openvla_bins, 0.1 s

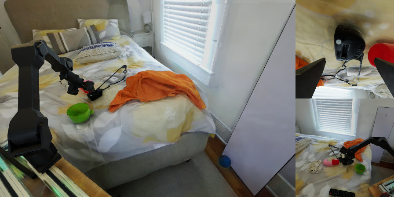R -381 -61 929, 34 41 85, -86 -23 45, 86. Camera 535, -8 -81 -58

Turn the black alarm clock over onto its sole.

129 130 132 128 128 128 255
